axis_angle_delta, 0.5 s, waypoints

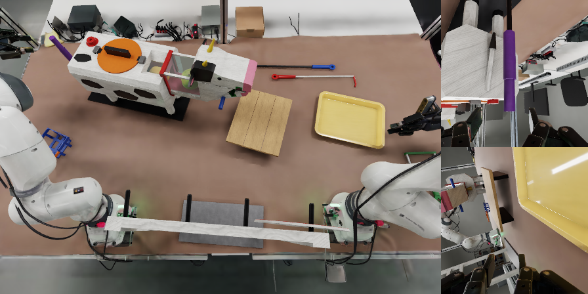R 314 -714 167, -9 94 -32, -19 -33 -92, 31. L 623 794 368, 38 -82 -42, 91 42 1, 59. Camera -85 10 1040, 35 2 -94, 0 -100 -2

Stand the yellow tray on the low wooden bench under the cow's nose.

right position: 5.1 -9.1 -5.8; rotation: -0.72 -0.35 -0.60 18.4; gripper: 3.0
left position: 0.0 0.0 0.0; gripper: 5.9
